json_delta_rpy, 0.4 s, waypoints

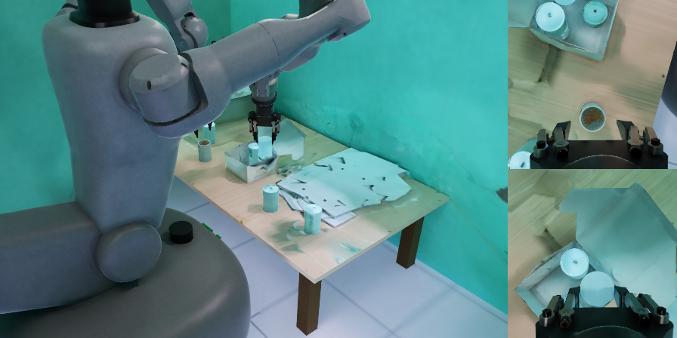R 453 121 101, 22 26 -94, 76 -65 0, 40. L 346 297 103, 3 -8 -100, -94 -34 0, 60. Camera -324 -901 755, 51 70 -50, 81 -59 -1

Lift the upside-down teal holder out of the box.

{"right": {"position": {"x": 1.3, "y": -6.5, "z": 67.0}, "rotation": {"roll": 5.6, "pitch": -2.6, "yaw": 2.6}, "grip": 0.00}, "left": {"position": {"x": -0.1, "y": 0.0, "z": 0.0}, "rotation": {"roll": 0.0, "pitch": 0.1, "yaw": 0.0}, "grip": 0.63}}
